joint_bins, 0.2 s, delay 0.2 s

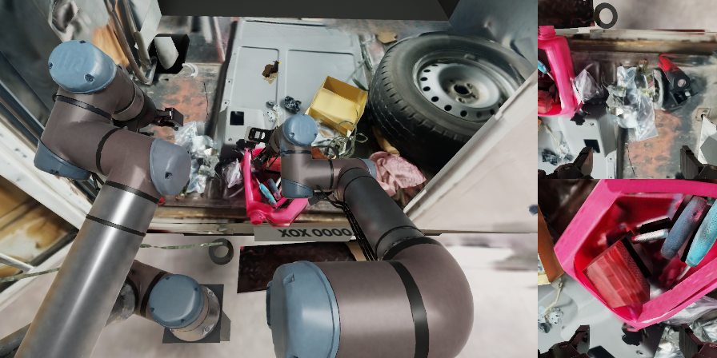R joints 91 -100 133 -151 -77 -44, 461 -4 168, 46 25 -85, -71 68 -18, 88. L joints 72 -126 113 -101 -82 -15, 370 268 385, 45 0 -89, 1 100 0, 87. Camera -118 11 930, 53 -2 -85, -1 -100 2

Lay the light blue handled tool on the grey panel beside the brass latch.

128 121 135 131 128 137 255 128 128 128 128 128 128 254
